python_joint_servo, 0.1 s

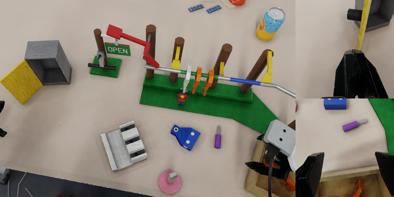R joints -80 -86 104 32 67 -17 72, 290 -262 86, 22 61 -76, 94 -34 1, 66. L joints 17 55 28 3 -49 16 -29, 276 374 69, 93 -6 -37, -7 -100 -1, 0. Camera 75 -59 662, 45 10 -89, 22 -97 0
right.servo_j([-1.395, -1.502, 1.820, 0.562, 1.163, -0.298, 1.248])
right.gripper.move(0.066)
left.servo_j([0.297, 0.967, 0.496, 0.058, -0.852, 0.279, -0.508])
left.gripper.move(0.000)

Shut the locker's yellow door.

right.gripper.move(0.067)
left.servo_j([0.170, 1.046, 0.473, 0.133, -0.885, 0.425, -0.439])
